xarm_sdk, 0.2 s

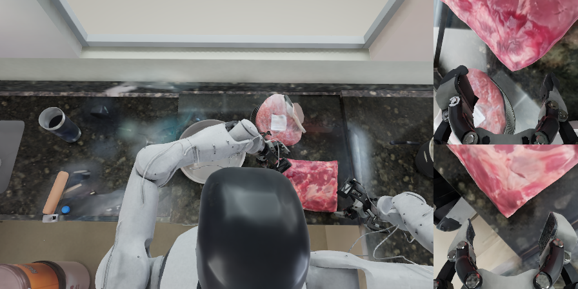R 228 -441 81, 21 42 -88, 73 -67 -15, 95. L 400 -201 108, -10 -65 -75, -53 67 -51, 93. Camera 68 30 1164, 35 1 -94, 1 -100 -1
right.set_servo_cartesian([228.0, -441.2, 81.2, -170.2, -26.4, 42.9])
right.set_gripper_position(675)
left.set_servo_cartesian([400.1, -201.1, 107.5, -145.8, -24.4, -157.4])
left.set_gripper_position(660)

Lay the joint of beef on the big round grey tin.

right.set_servo_cartesian([228.6, -441.6, 80.5, -170.4, -26.2, 43.0])
right.set_gripper_position(682)
left.set_servo_cartesian([399.4, -201.5, 106.8, -145.8, -24.5, -157.6])
left.set_gripper_position(659)
